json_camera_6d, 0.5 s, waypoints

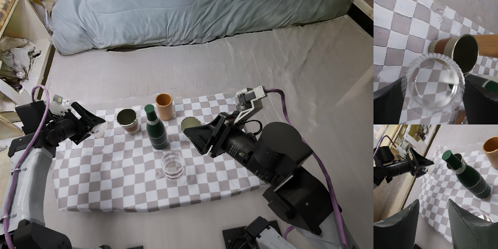R 18 12 456, -69 -55 47, 61 -10 79, 38. L -335 5 692, 17 -33 93, 74 -58 -34, 70. Camera 755, 0 -49 -87
{"right": {"position": [0.018, 0.012, 0.456], "rotation": [0.389, -0.831, -0.398, 0.605, -0.095, 0.790], "gripper": 0.038}, "left": {"position": [-0.335, 0.005, 0.692], "rotation": [-0.653, -0.744, -0.140, 0.737, -0.582, -0.344], "gripper": 0.070}}

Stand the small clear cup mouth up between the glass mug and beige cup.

{"right": {"position": [-0.047, 0.019, 0.441], "rotation": [0.469, -0.868, -0.164, 0.344, 0.009, 0.939], "gripper": 0.038}, "left": {"position": [-0.244, -0.005, 0.580], "rotation": [-0.827, -0.397, 0.398, 0.171, -0.852, -0.494], "gripper": 0.029}}
